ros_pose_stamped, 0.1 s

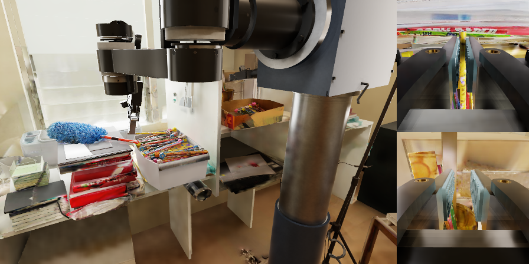R 656 -288 388, 96 -20 -19, -21 -98 1, 17. L 587 321 219, 4 16 -99, 99 -17 1, 5. Camera -302 599 517, 78 -54 -33, -57 -82 0
right_pose: {position: {x: 0.6565, y: -0.2885, z: 0.3876}, orientation: {x: 0.766, y: -0.077, z: 0.635, w: 0.069}}
right_gripper: {position: 0.0167}
left_pose: {position: {x: 0.5868, y: 0.3213, z: 0.2194}, orientation: {x: -0.760, y: -0.644, z: -0.068, w: 0.049}}
left_gripper: {position: 0.0054}

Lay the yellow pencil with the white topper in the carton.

right_pose: {position: {x: 0.6565, y: -0.2883, z: 0.3875}, orientation: {x: 0.767, y: -0.077, z: 0.634, w: 0.069}}
right_gripper: {position: 0.0165}
left_pose: {position: {x: 0.5877, y: 0.3211, z: 0.2271}, orientation: {x: -0.761, y: -0.645, z: -0.056, w: 0.042}}
left_gripper: {position: 0.0020}
